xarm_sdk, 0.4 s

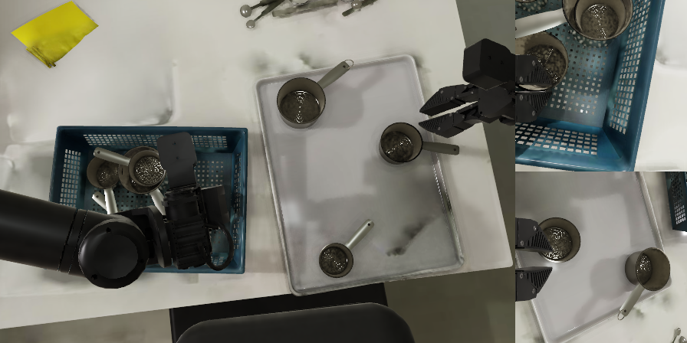R 372 -293 98, 8 44 -89, 96 -27 -4, 19. L 287 103 38, 21 6 -98, 7 -100 -4, 7. Camera 163 -6 862, 20 1 -98, -12 -99 -4
right.set_servo_cartesian([371.6, -293.3, 98.2, -177.3, -26.4, 73.2])
right.set_gripper_position(149)
left.set_servo_cartesian([287.1, 102.8, 37.5, -177.5, -12.3, 3.3])
left.set_gripper_position(53)

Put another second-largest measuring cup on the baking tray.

right.set_servo_cartesian([371.3, -293.2, 98.0, -177.4, -26.4, 73.1])
right.set_gripper_position(157)
left.set_servo_cartesian([284.1, 85.2, 75.9, -177.6, -12.1, 3.3])
left.set_gripper_position(0)
